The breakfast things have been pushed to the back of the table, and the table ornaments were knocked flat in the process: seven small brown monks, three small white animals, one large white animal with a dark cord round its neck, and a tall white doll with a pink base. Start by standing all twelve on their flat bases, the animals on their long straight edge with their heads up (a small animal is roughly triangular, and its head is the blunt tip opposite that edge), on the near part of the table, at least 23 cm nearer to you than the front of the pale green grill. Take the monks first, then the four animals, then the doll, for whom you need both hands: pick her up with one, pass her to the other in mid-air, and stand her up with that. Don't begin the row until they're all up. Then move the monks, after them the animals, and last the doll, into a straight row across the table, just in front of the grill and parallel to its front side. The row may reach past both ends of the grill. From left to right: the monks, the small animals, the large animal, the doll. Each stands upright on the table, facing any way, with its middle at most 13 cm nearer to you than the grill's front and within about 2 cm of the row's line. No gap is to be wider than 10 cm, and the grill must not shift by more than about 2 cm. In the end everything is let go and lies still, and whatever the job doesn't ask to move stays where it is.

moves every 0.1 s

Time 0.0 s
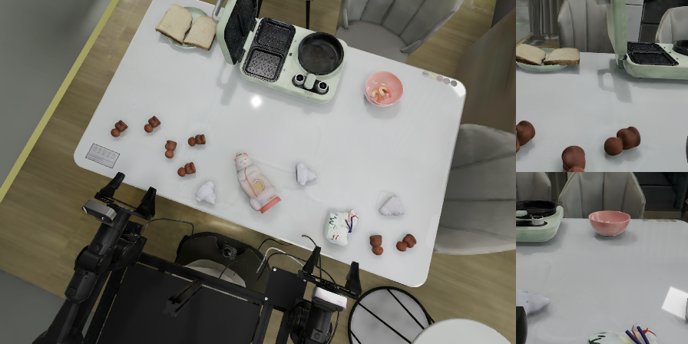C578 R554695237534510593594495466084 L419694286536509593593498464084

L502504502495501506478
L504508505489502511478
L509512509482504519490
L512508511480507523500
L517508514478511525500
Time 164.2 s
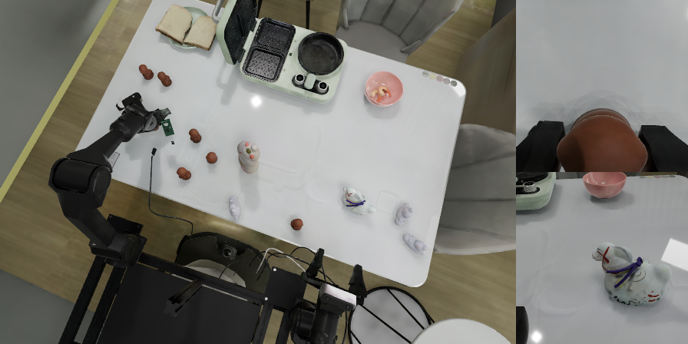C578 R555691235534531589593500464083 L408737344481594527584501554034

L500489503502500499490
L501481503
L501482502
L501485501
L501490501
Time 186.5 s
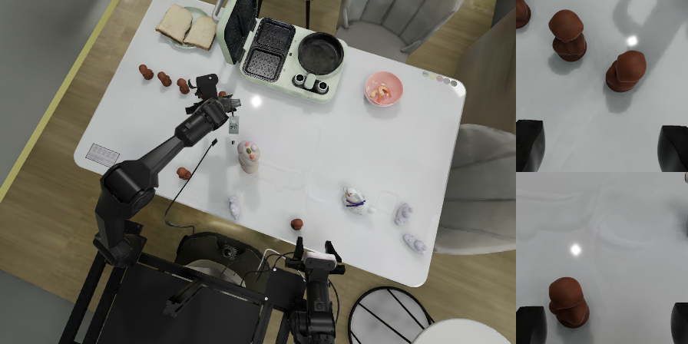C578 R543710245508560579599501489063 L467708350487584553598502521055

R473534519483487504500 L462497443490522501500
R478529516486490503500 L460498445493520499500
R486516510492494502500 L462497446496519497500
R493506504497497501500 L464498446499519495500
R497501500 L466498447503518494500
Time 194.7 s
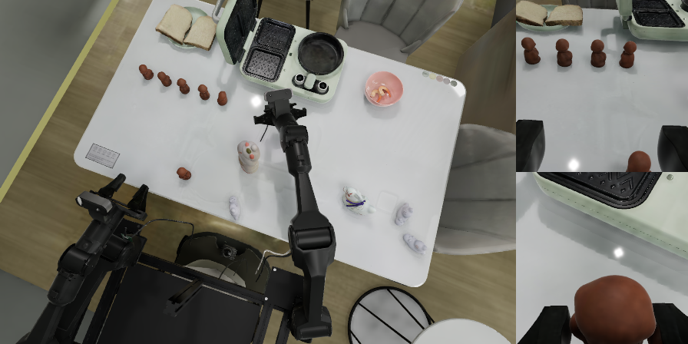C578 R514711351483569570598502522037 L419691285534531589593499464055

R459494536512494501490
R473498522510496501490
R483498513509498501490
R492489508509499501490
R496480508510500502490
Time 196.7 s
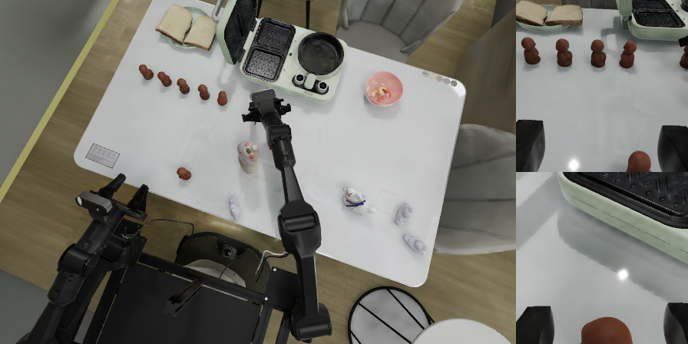C578 R506722359480563575597499526055 L419691285534531589593499464055

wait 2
R500485498 L507510503495502502507
R500470496 L514521507490505504507
R505455488499501500500 L524534512483508506500
R509446482498501500500 L531541514478509506500
R518447469496503499500 L533547515475509507500
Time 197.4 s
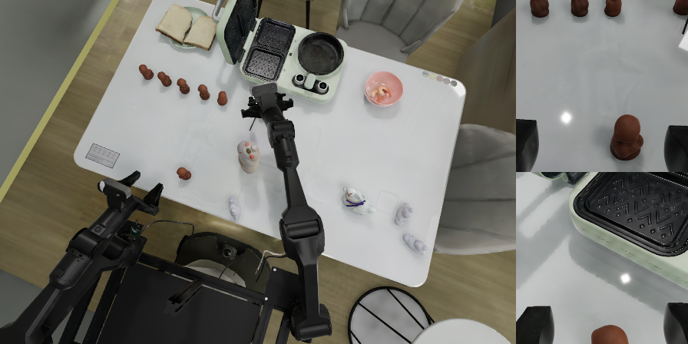C578 R506706355479562576597501526055 L426704288537554576590498457062

R524455458493505498500 L534549515475508507500
R531468447492506497500 L530541514480506507500
R536477442493507497500 L526534513485505505500
R537486439494508497500 L516518509492503502500
R537491439495508497500 L508505505
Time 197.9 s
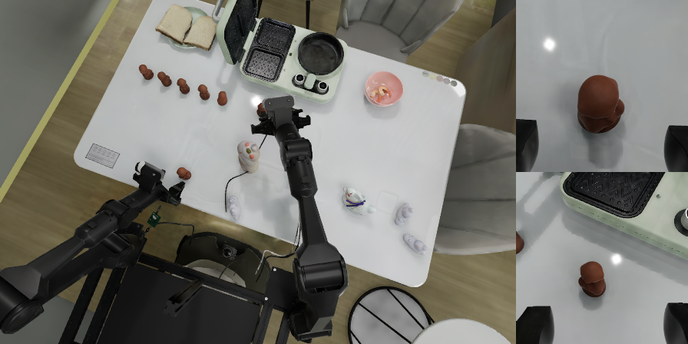C578 R516688332486567573598501519055 L436721293535576555587496450062

R536496438495508497500 L503497501
R536500437495508497500 L501495500
R536505436496509497500 L500495500
R536509436497509497500 L500495500
R536513436497509497500 L500496500
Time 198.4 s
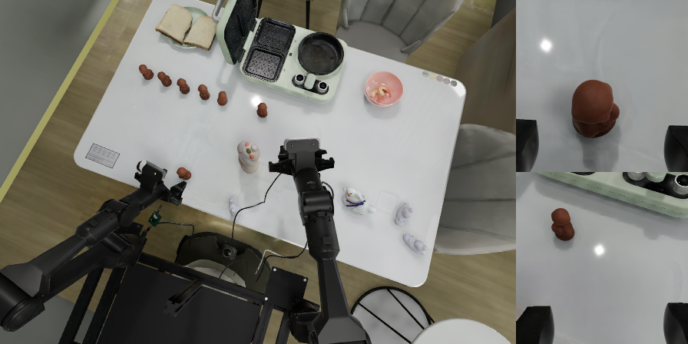C578 R529680303495567574600499508055 L437721293537575555586495449062

R535516436497509497500 L500497499
R535520436498510497500 L500498499
R534522436499510497500
R533525436500511497500
R532527437501512497500
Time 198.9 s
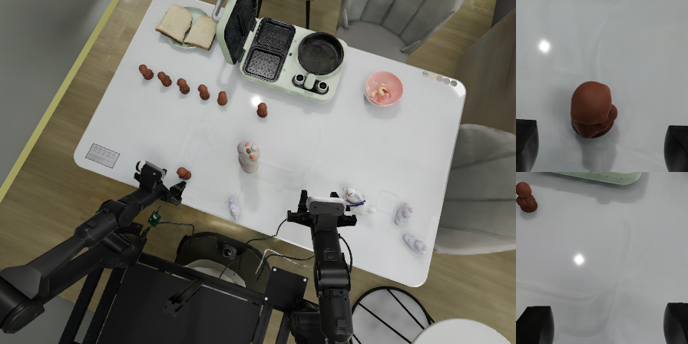C578 R542679272506560580600498494055 L437720293537575555586494449062

R531528436505513497500
R530528435507514497500
R528532438510515497500
R526535441512516497500
R521536454511514497500
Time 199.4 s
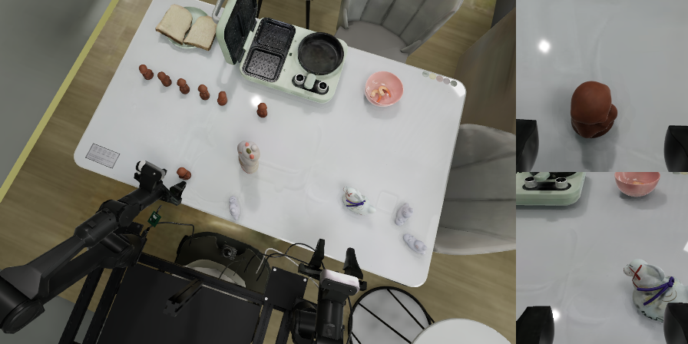C578 R552683241525535590596501473055 L437720293537575555586494449062

R518536466509512497500
R513528485502508498500
R509521498495504499500
R506517505490502499500
R505516506489501499500
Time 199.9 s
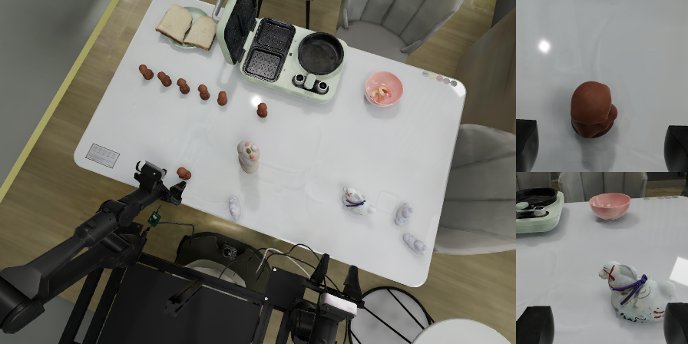C578 R554687234533522592594503466056 L437720293537575555586494449062

R505516506489501500500
R504516507489501500500
R504516506489501500500
R502514506491500500500
R502511504493500501500
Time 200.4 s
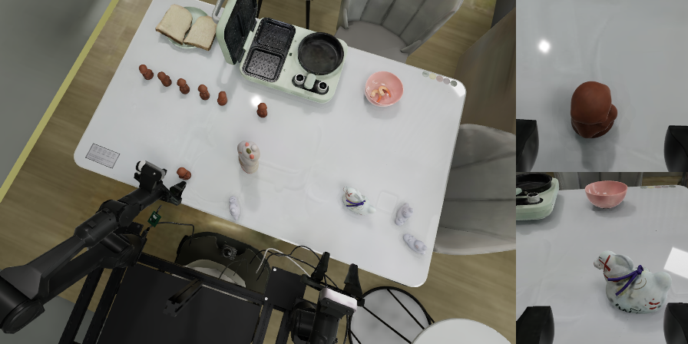C578 R555690234534528590594501465056 L437720293537575555586494449062

R501507503496500501500
R501504502
R500502501
hold
hold
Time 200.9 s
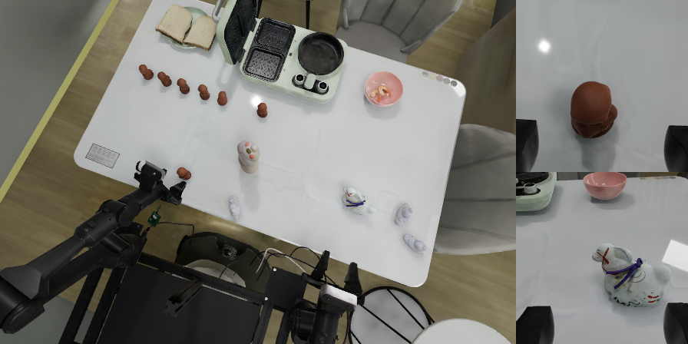C578 R556691235534530589593500464056 L437720293537575555586494449062

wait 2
L502505502
L504510504501500501500
L503517508502498502500
L503522511502497504500
L502527511502497504500
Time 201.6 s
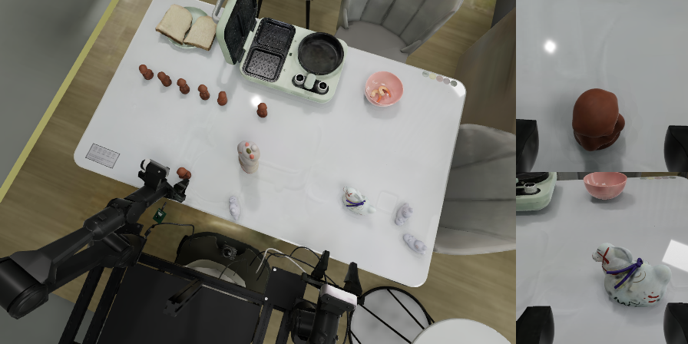C578 R556691235534530589593500465056 L438725296534575556588496452062

L503527512502497504500
L505524511502497502500
L507520510
L507515508
L507511506
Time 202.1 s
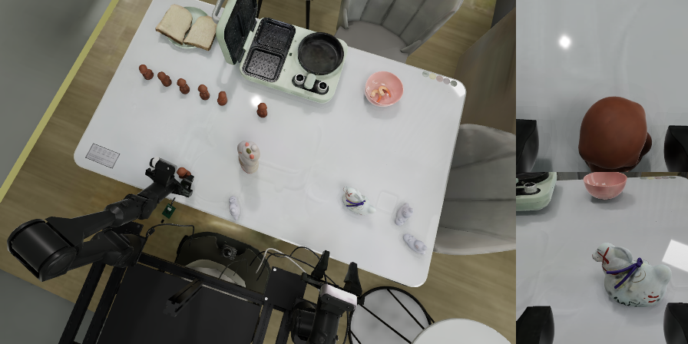C578 R556691235534530589593500465056 L438734300528576558590500456062

L506504504502502498460
L505500503502502498460
L504498501502502498460
L503498500502501499463
L502498501502501499463
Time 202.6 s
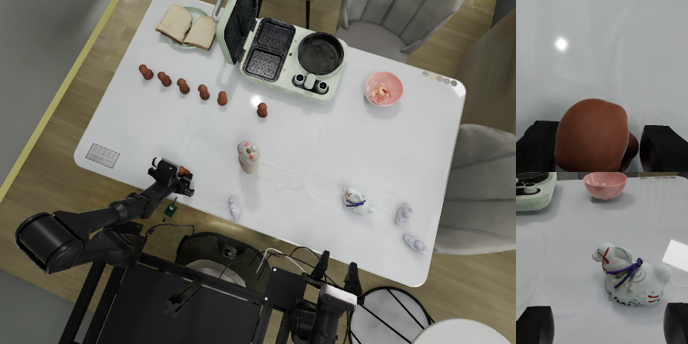C578 R556691235534530589593500465056 L440736301530576558589499455038

L501498501502501500463
L500492500
L500487499500501501490
L500489499
L501493500
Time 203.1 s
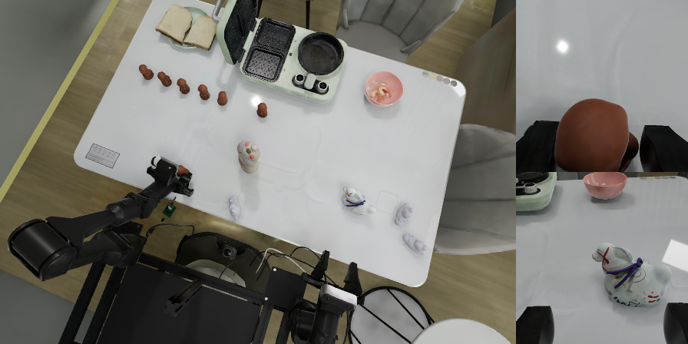C578 R556691235534530589593500465056 L440733301530576558589501454038

L501496500
L501497500
L501497500
L501497500
L501497501
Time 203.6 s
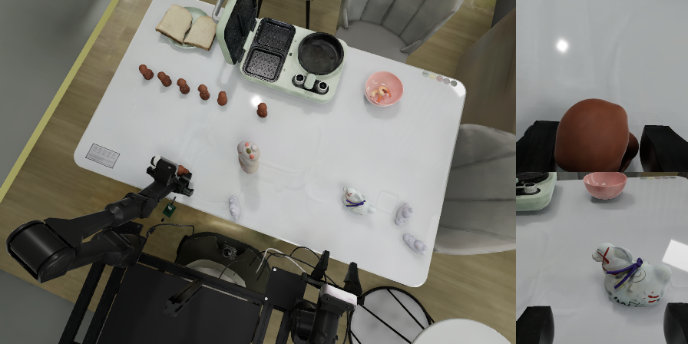C578 R556691235534530589593500464056 L440733301530576558589500454038

hold
hold
hold
hold
L501489502500500499490
L502478504500501498490
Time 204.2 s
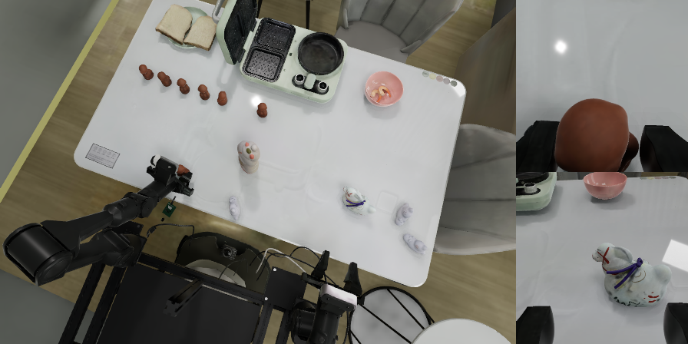C578 R556691235534530589593500464056 L440730301531575558589499454038

L515469516499501495490
L526465527497501494490
L536462540497501493490
L539461548498501493490
L541467552497500495490
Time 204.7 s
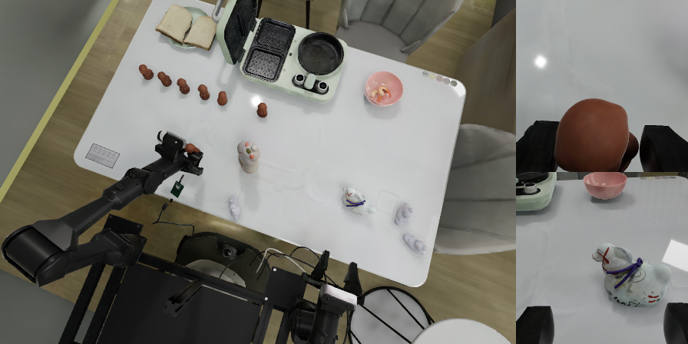C578 R556691235534530589593500464056 L454714316539572557587491452038

L542470554497500497490
L544478555496500500490
L544482555496500502490
L543489556497499504490
L542493556498497505490
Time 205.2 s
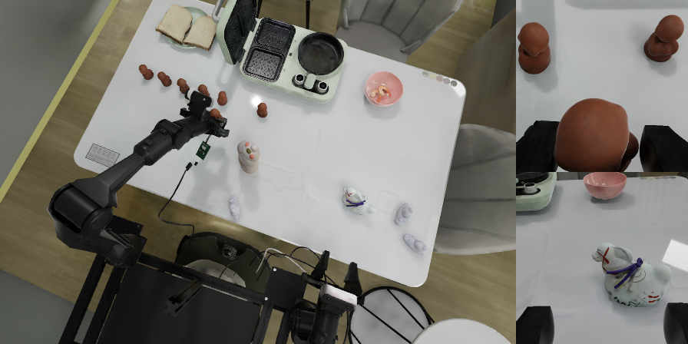C578 R556691235534530589593500464056 L472709342538576552588489453038

L541499555500496506490
L539502553501495506490
L532506544503494505490
L525508536504494504490
L518506525505495502490
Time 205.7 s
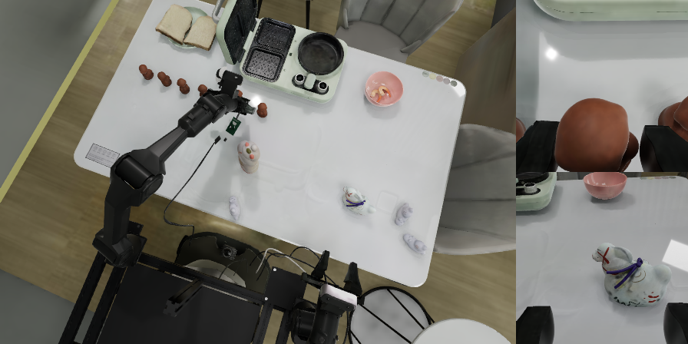C578 R556691235534530589593500464056 L487721361527581553591497459038

L513502518506497500490
L507498509505499499490
L504494505505500498490
L504488504506500498490
L503484503506500498490
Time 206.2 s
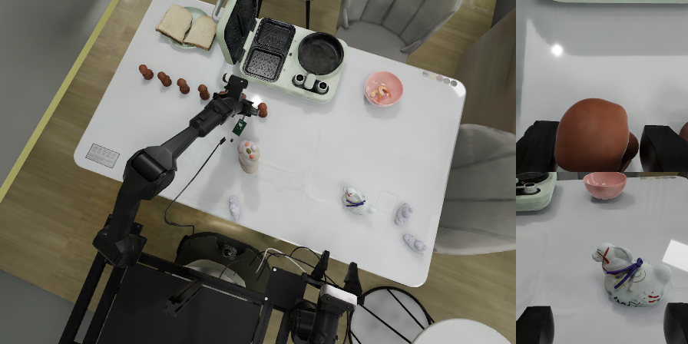C578 R556691235534530589593500465056 L488731364524581553592498461038

L502481502505500498519
L502479501505501498519
L502476501505501498516
L502475501505501498500
L502474501504500498500
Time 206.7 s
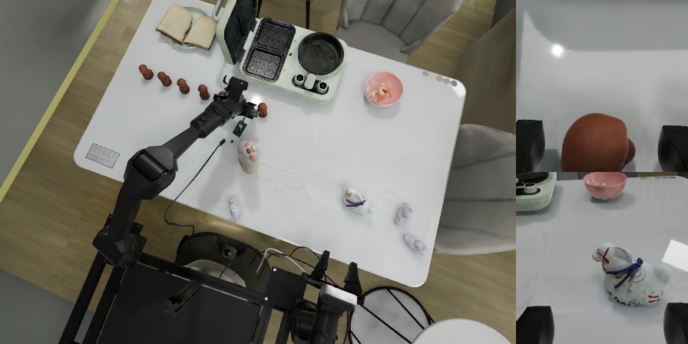C578 R556691235534530589593500465056 L489733364524581553592498461055

L502473501505500499500
L502473501505500499500
L502473501504501498500
L501476501504501498500
L500483501
L500492500
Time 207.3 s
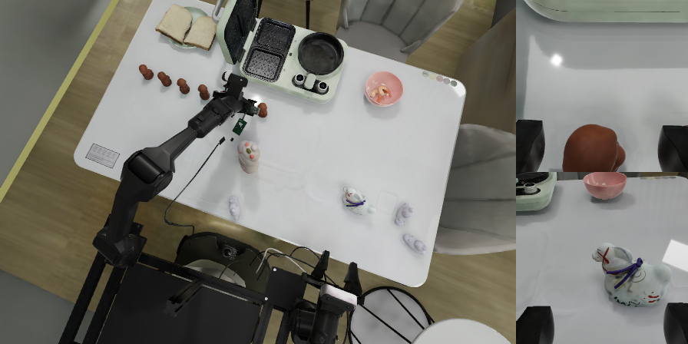C578 R556691235534530589593500465056 L489727364526579556592498461055

hold
hold
hold
hold
hold
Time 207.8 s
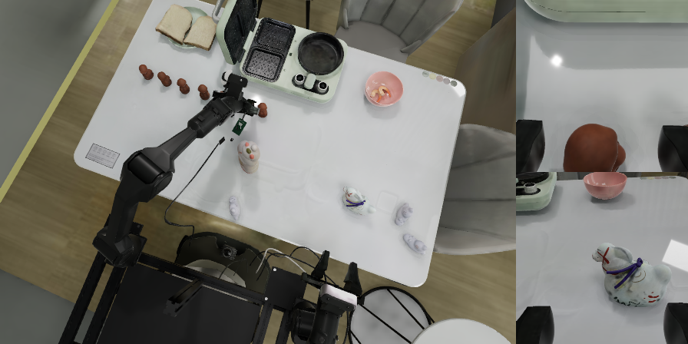C578 R556691235534530589593500465056 L489727364526579556592498461055

hold
hold
R490496506503495501505 L497490493499500501500
R481492512506489502505 L494480486
R467482518512482505500 L489467475498500502500
R458474520516477508500 L484459468
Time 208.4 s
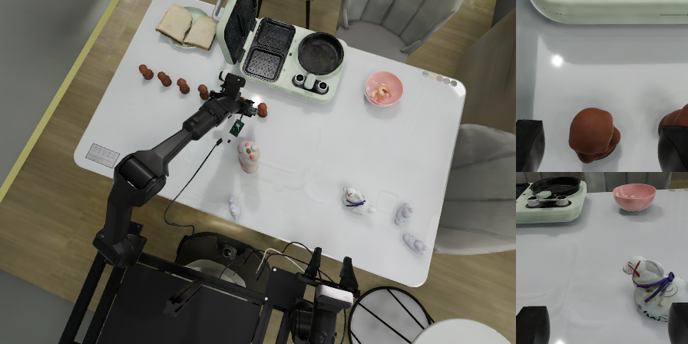C578 R551689238524525594596504474060 L488721361526579556592498460055

R450468520518474511500 L472464460497500503500
R446466519519472515500 L461472454496501504500
R441475521513472518500 L454484451495502504500
R438482523507471519500 L452493450495502504500
R436497525499473516500 L451497450496502502500
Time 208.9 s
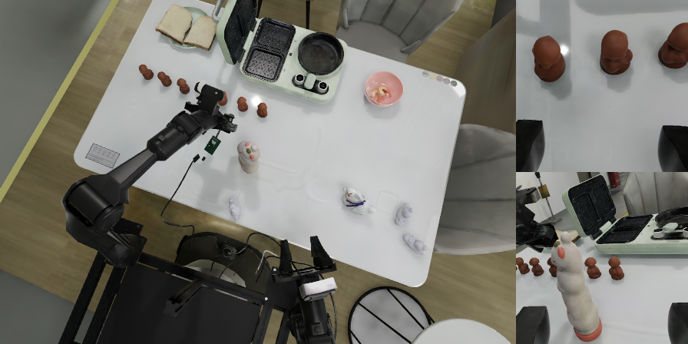C578 R525680248477508597595524520060 L471704339525581554590502456055

R457499516498485511500 L467503469497500501500
R456504516496488508500 L467503469
R453515519494493502500 L462503463498500500500
R447526524492495497500 L453503454498500500500
R453537526492502489500 L451503452500499499500
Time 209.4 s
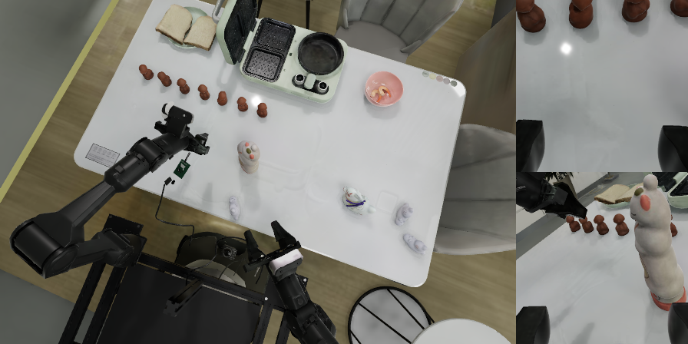C578 R502690255457521588588533535060 L454698322527579556589502455055

R456544524493504484500 L453503453502499497500
R461548517496504481500 L454502454505498495500
R465548513498504480500 L454501454507497494500
R473541507500503481500 L455499455512496492500
R480533503502502484500 L456497455516495491500
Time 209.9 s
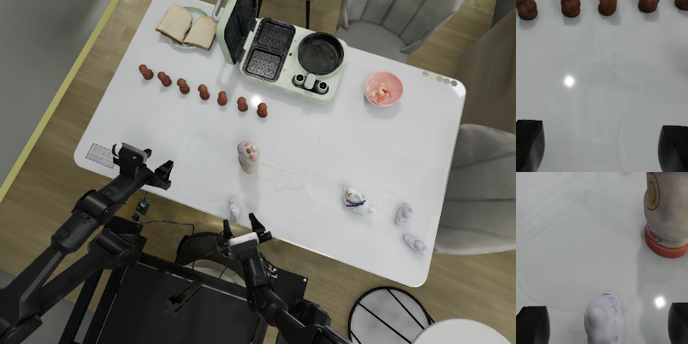C578 R488713261470540587595509528060 L434692302532566568590501457055

R489514502502501491500 L461499460519495490500
R495498502503501498500 L465502464521494490500
R497489502503500502500 L474505474519495491500
R499487502503500503500 L482509482515496494500
R499487501502500503500 L492509494506497498500
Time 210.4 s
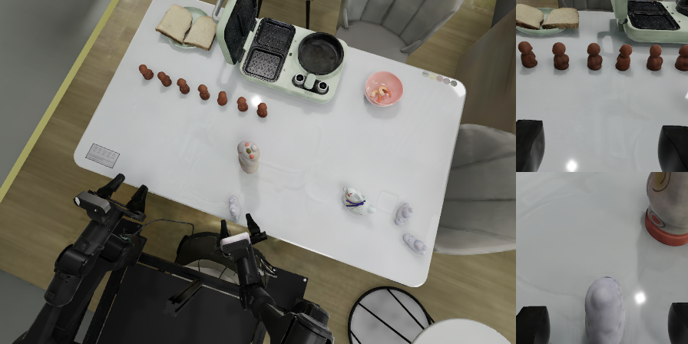C578 R486720261475543587596499528060 L418689284535529589593500463055

R499487501502500503500 L499508502
R499488501502500503500 L503508506495499501500
R499492500 L504509507493500501500
R499496500 L504509507493500501500
R499498500 L504509508493500500500
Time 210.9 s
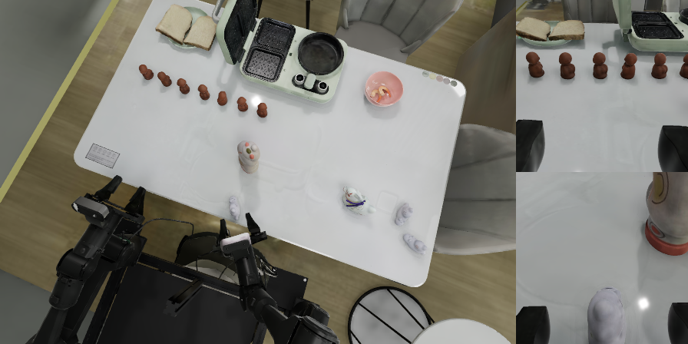C578 R486717261474540588596501528060 L418688283534525590593502464055

L504509507493500500500
L503508506494500501500
L502507504495500502500
L501504503497500502500
L501502502
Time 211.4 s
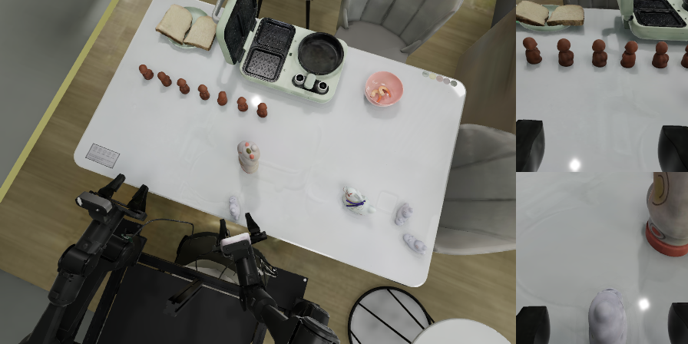C578 R485717262474540588596501528060 L418691285534531589594499465055

hold
hold
hold
hold
hold
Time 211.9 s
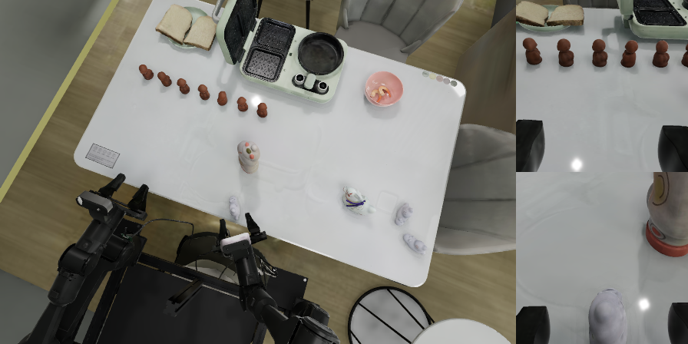C578 R485717262474540588596501528060 L418691285534531589593501464055

hold
hold
R499507506
R497515513500501500500
R496526520
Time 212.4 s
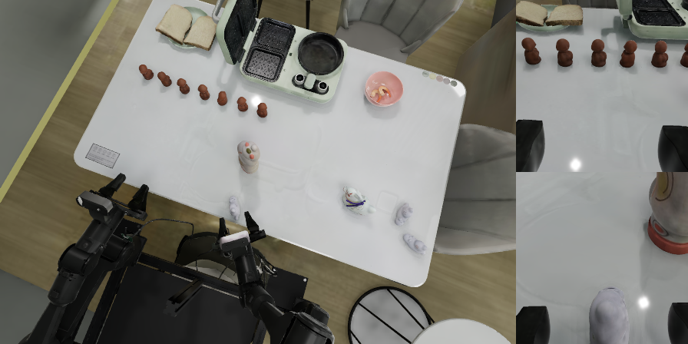C578 R485719263474541588596500528060 L419691285534531589593500464055

R495532524
R495530524
R495526523502501502500
R496519519502501503500
R498514516502501503500
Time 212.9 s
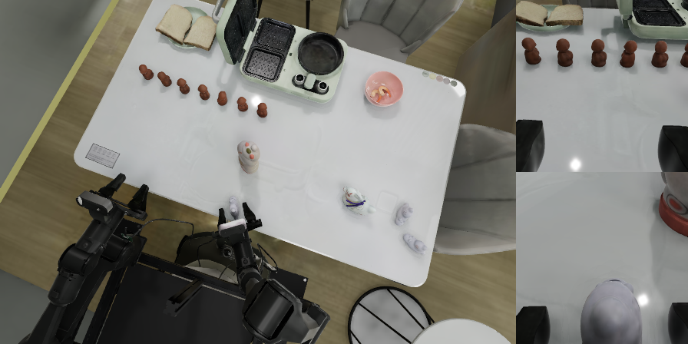C578 R482733271475542587596500528060 L419691285534531589593500464055

R500506511502501503460
R501500507502502502460
R502496504502502502460
R502496504502502502469
R503496503502502502469
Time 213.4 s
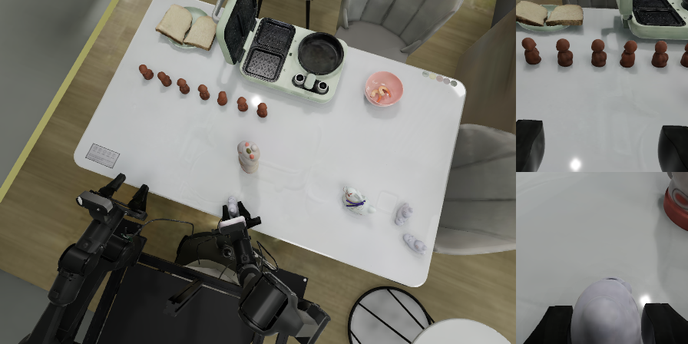C578 R482735273474541587596500528032 L419691285534531589593500464055

R503496503502502502469
R502489502501501501490
R501484500500500499490
R501486500
R502492499
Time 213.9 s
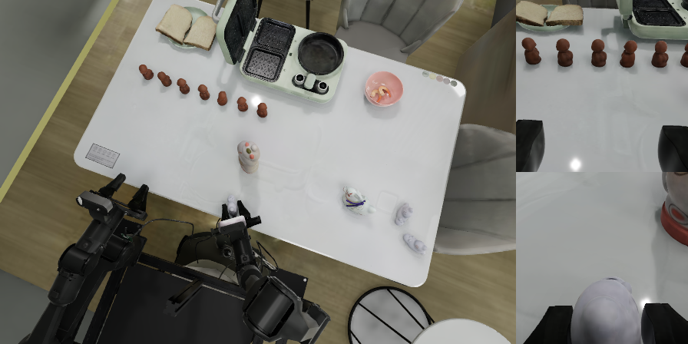C578 R482731273474541588596501528032 L419691285534531589593500464055

R501497499
R501498499
R501498499
R501498499
hold
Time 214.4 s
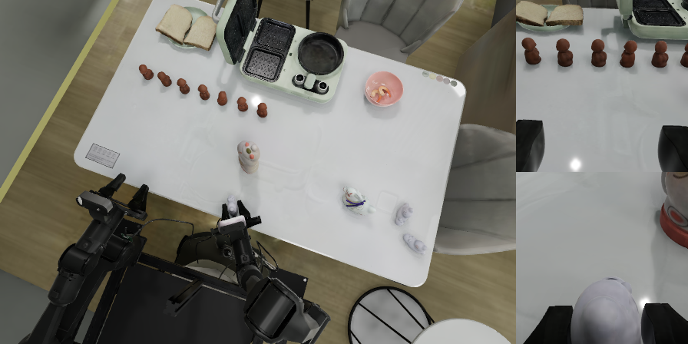C578 R482731273474541588596501528032 L419691285534531589593500464055

hold
hold
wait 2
R506489502500501501490
R511477503
R529466509501505503490
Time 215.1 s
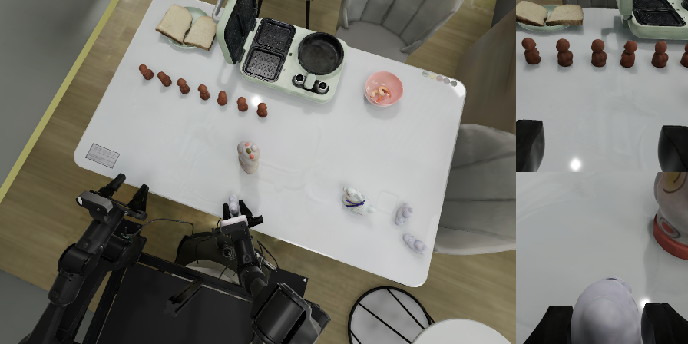C578 R484725274475540588596502527032 L419691285534531589593500464055

R544461514502508505490
R558461514503512506490
R564461511503512507490
R567463509504512506490
R569465508505513505490
